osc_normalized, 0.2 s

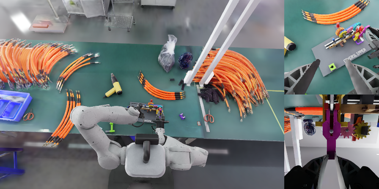R 421 -138 145, 100 -5 1, 5 100 0, 17. L 370 56 270, 51 -16 -85, -52 -84 -16, 58. Camera -104 26 1395, 48 0 -88, 3 -100 1

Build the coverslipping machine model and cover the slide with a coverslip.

[0.001, 0.002, -0.019, 0.000, 0.000, 0.000, 1.00, 0.000, 0.000, 0.000, 0.000, 0.000, 0.000, -0.43]
